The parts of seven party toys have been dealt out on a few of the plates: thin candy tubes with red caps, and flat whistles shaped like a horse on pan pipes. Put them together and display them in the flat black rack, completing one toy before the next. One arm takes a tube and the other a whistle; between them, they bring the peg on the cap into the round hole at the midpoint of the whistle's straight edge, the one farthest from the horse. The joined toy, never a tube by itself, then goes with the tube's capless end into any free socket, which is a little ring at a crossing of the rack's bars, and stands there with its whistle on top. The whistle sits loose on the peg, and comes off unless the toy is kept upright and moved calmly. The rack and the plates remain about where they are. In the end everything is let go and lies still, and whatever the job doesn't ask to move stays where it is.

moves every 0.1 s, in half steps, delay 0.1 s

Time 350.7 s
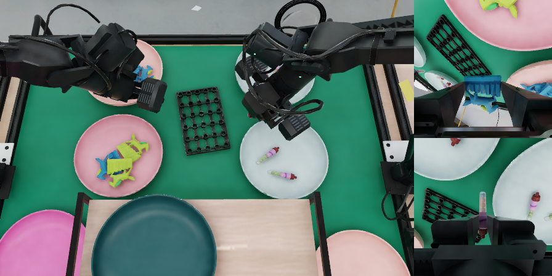C567 R528669335464593496556518419010 L474666346555581519423541549054

R478496518490508514492 L520488517516516488490
R476496518489508515492 L520486518517516486490
R478496518491508516492 L520486517517516486490
R476498518491508516492 L520488517516516488490
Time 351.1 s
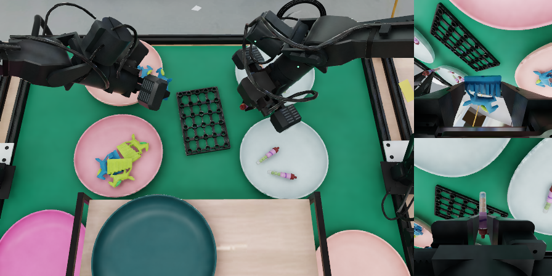C567 R523669339454589492549518415010 L478664349565573521433542561054

R476498518491508516492 L521488515518518489490
R478498516491508516492 L520488517517516486490
R478498516489510515492 L522486517517516486490
R476498518489508515492 L523484515519518487490
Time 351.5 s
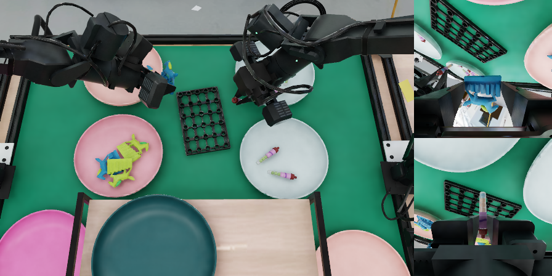C567 R519668343444582490542517411010 L483662352573565521444540572054

R478498516492508514492 L519486512519518487490
R480498517492508514492 L519488512517516486490
R478498518492508514492 L521486513517516486490
R478500518489508515492 L521486513519518487490
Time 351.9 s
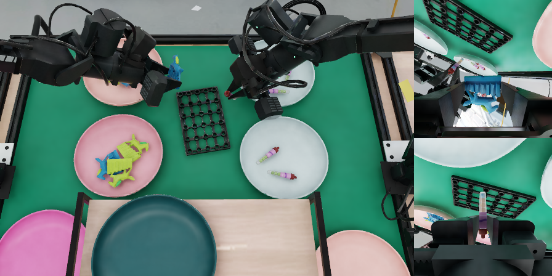C567 R514668346436576489534515407010 L487660355581555519456536583054

R478498516491508516492 L521484513519518485490
R478498518491508516492 L522486511519518485490
R478498518492508514492 L522486511519518487490
R478500516490508514492 L522484509519518487490
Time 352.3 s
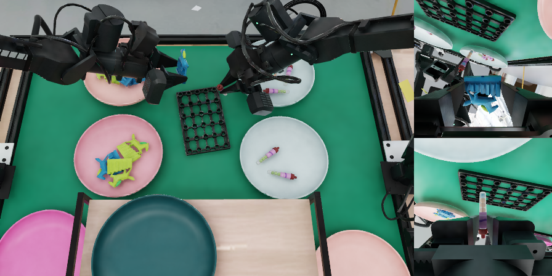C567 R509668350427567488527513405010 L491657357588545514471528591054

R481500515490508514492 L520482510519518487490
R486498511493504510492 L513488506511512491490
R489498509495504509492 L511488503511510491490
R486500511495506509492 L513488504511510491490
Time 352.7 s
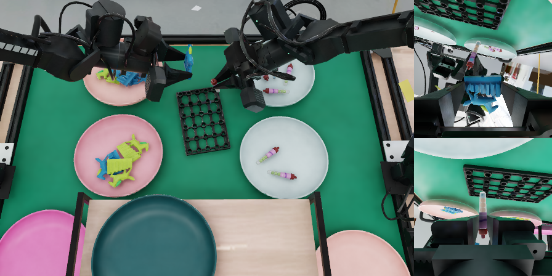C567 R506668352422561488522510403010 L494655359592537510481522596054

R486498512493506508492 L515488505513512491490
R486498511493504508492 L513488504513512491490
R488498511495504509492 L511488503511510491490
R489498509495504509492 L510488503509510492490
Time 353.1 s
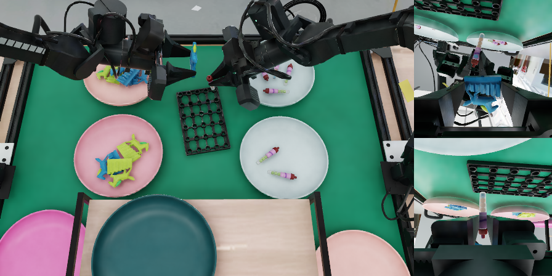C567 R503667355418555489518507402010 L497653359595530505490514598054

R491498508496504507492 L510490503508508494490
R494498505 L505492504506506495490
R494498505497502503492 L506492502506506495490
R494498507496502505492 L504492501506506495490
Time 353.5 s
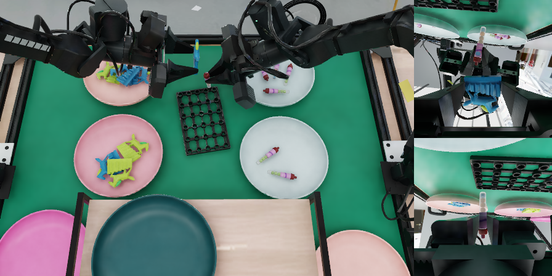C567 R502667356416553489516506401010 L498652360596527501496511599054

R493496504496502505492 L506490502507506496490
R494496507496504505492 L506490500507506496490
R494498507496504505492 L506490500508506494490
R492498506496502505492 L506492500506506493490
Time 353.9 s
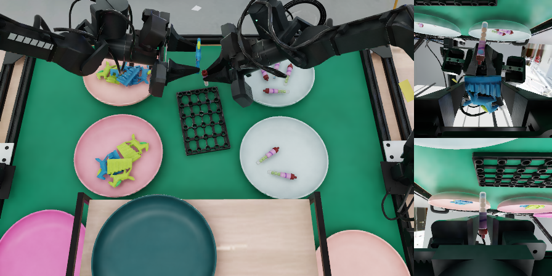C567 R500667357413549490513504401010 L500651360597524499500506600054

R495500503 L504492501503504497490
R494492505496504507492 L504488499506506495490
R492486506495506511492 L505482497511510493490
R494490507495504509492 L504486499508508494490
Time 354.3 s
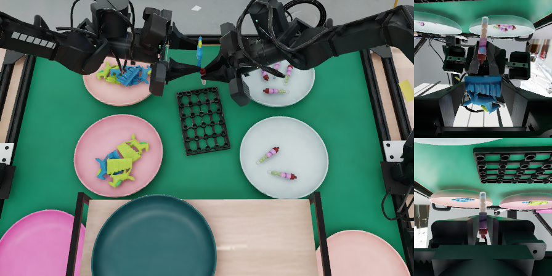C567 R499665358411544491510501401010 L500649360598520495505502600054

R497496503 L502492501
hold
hold
hold
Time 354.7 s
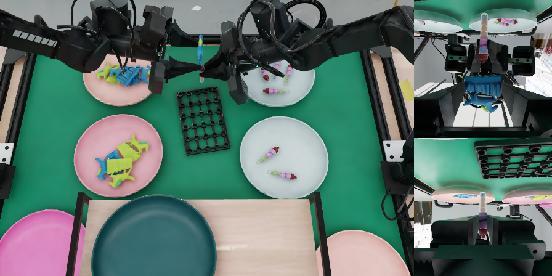C567 R498665358410543491510500400010 L501648360598520494506500600054

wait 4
R500492500
R498482499
R498478499498500501492
R497476497
R498482499
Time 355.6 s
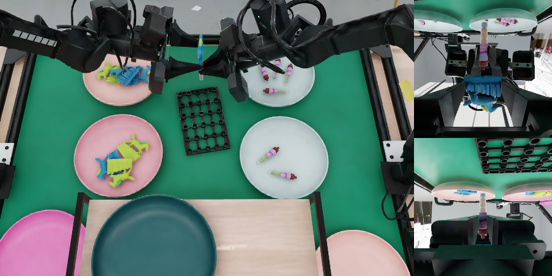C567 R498661358410542491510499400010 L501648360598520494506501600054

R499488502
R502494499
R505496497
R504498495
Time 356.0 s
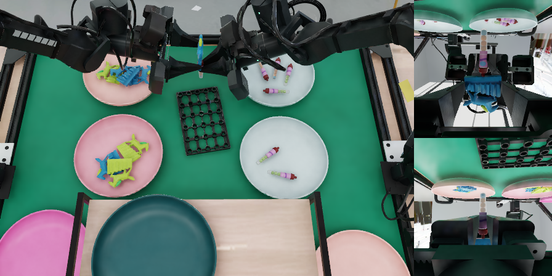C567 R498660358410542491510499400010 L501648360598520494506501600054

R500496494
R495498494
R493498496
R494496500
